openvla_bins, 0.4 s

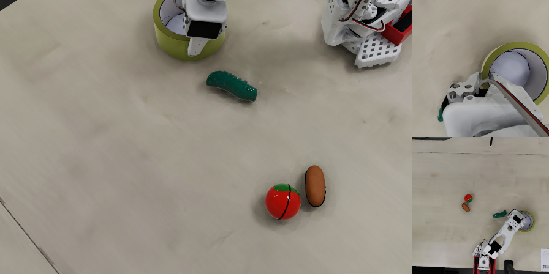R -18 -117 619, -22 45 87, -6 -89 45, 11. Camera 530, -2 -45 -89

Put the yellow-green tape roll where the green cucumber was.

122 137 103 128 125 114 0
